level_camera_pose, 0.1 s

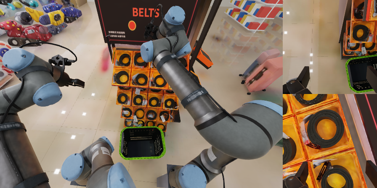R 81 386 706, -21 80 56, 36 -47 80, 88. L -374 471 449, 3 88 48, 100 2 -9, 88. Camera 1777, 1 77 64, 100 -1 0
R520596427479580556536453580088 L406618362503588548600502491088

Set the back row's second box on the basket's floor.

R505599437475579556517446583088
